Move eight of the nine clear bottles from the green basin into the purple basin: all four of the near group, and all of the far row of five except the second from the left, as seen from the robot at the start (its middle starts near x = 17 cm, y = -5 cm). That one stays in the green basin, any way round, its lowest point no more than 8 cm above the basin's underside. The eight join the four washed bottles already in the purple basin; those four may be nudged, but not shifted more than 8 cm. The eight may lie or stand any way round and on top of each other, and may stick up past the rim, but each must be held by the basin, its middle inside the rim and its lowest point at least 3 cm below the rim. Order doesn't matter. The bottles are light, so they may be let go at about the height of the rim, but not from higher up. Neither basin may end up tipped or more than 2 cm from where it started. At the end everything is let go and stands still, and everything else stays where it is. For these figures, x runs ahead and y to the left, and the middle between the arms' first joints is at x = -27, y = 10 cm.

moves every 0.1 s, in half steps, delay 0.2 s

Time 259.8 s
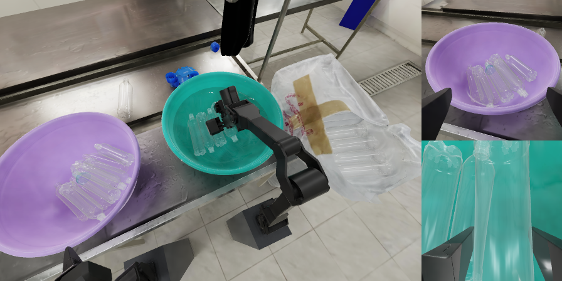C561 R515654359489584553591487540046 L428586237444546569578501562086

R441412471514486484500
R439410473515486486500
R437412472514486484500
R438416474514488484500
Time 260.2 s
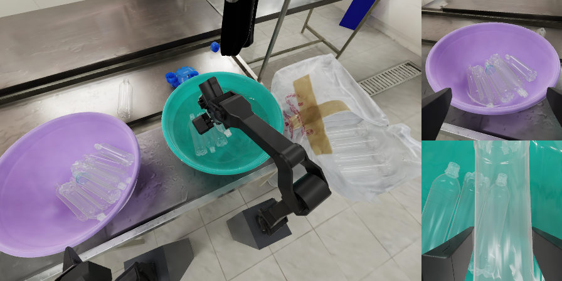C561 R504636354492580560584473546046 L428586237444546569578501562086

R463450483508492490500
R487484494
R501502502
R500500500
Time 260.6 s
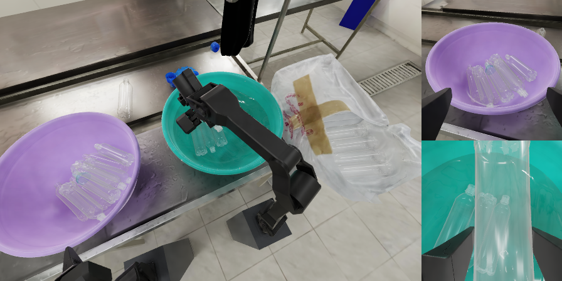C561 R494622350494576565578463550046 L428586237444546569578501562086

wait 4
R476494499504496502500
R410478497511484510500
R326456481520468523500
R257440448523454533500
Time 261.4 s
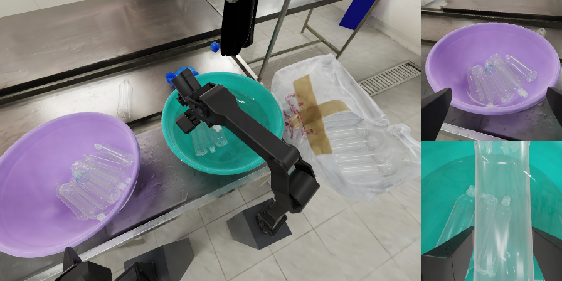C561 R490622350492575566577463551046 L428586237444546569578501562086

R226432403523446540500
R228432364520444542500
R265436340517450541500
R323450348512460533500
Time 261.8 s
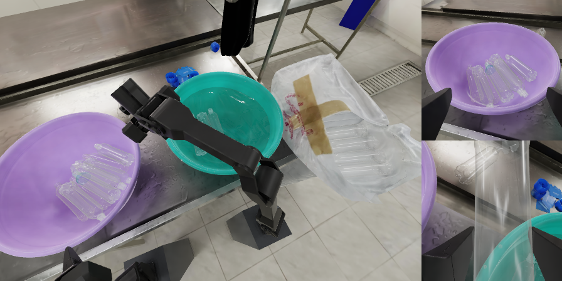C561 R442611337455558568566469569046 L428586237444546569578501562086

R394470395507474522500
R458488458501490509500
R491498494
hold
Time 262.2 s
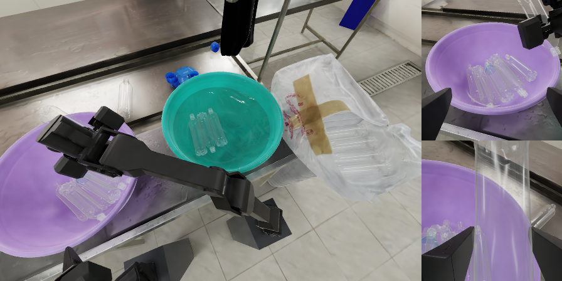C561 R410603312430542557552476582046 L428586237444546569578501562086

hold
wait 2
R483564499493502490500
R459682496482508469500
R460722493478510462500
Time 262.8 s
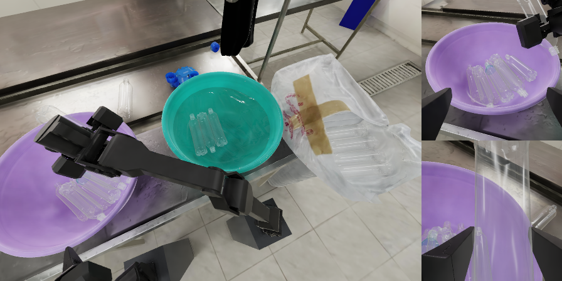C561 R410604312430543557552476582046 L428586237444546569578501562086

R481634493488506477500
R496530498
R501486502
R501496502
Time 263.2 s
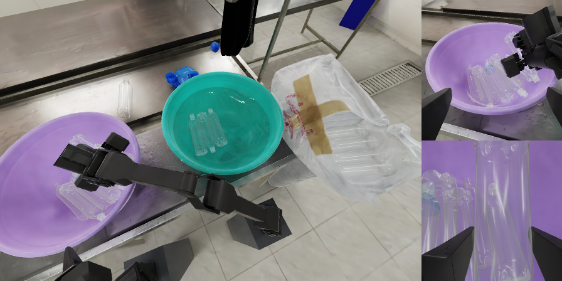C561 R405636310442561554551475582046 L428586237444546569578501562086

hold
hold
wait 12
R501496497500498500524
R501494497500498500524
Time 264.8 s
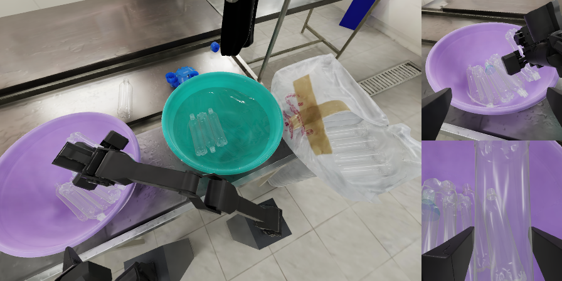C561 R405634310442560555552475582046 L428586237444546569578501562086

R503492498500500500515
R504488495
R509474492499498503500
R512462490
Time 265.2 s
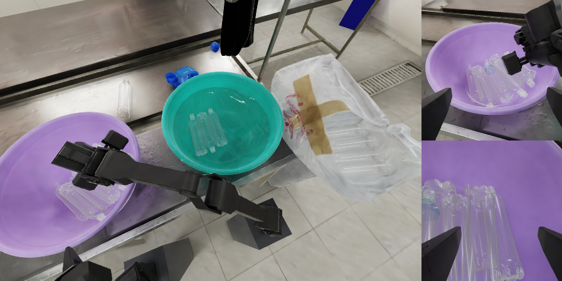C561 R405633310442560555551475582070 L428586237444546569578501562086

R523446492496490512500
R532430494492482522500
R531438504491478527500
R524452508493478526500
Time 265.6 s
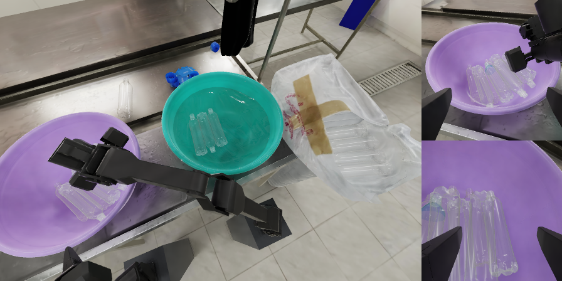C561 R409625308436558551549480585070 L428586237444546569578501562086

R512476504495486515500
R504494502498496504500
hold
hold
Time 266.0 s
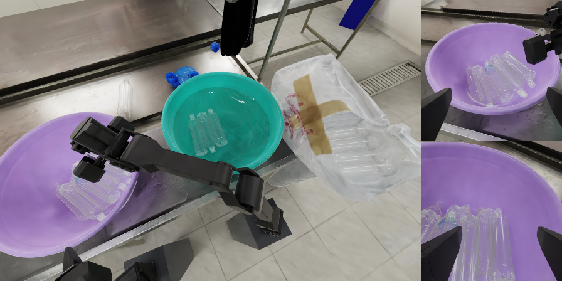C561 R412616310423550540541490591070 L428586237444546569578501562086

hold
hold
R509502511499502498500
R533504540495508496500
R568506580492516491500
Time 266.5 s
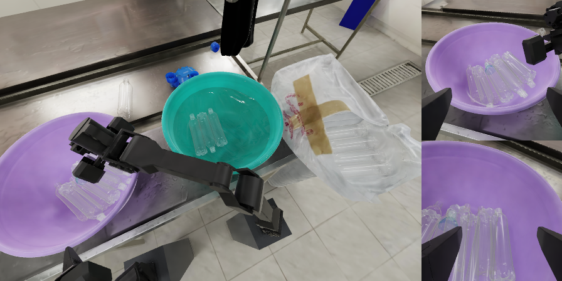C561 R413616310424550541542490590070 L428586237444546569578501562086

R607510610489524486500
R642516627485532484500
R672518627480538484500
R697520618476542485500
